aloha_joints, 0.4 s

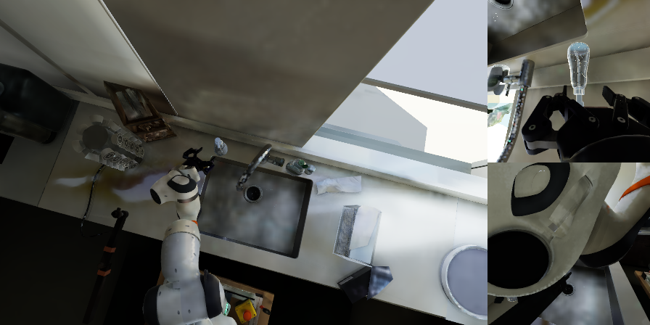R joints 17 21 8 -116 -89 142 118, 670 210 158, 73 -30 -61, 37 93 0, 74. Camera 449 -28 1356, 19 5 -98, 27 -96 0
[0.289, 0.366, 0.146, -2.023, -1.562, 2.472, 2.063, 0.84]

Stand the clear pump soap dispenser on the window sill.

[0.260, 0.549, 0.093, -1.850, -1.631, 2.537, 2.076, 0.84]
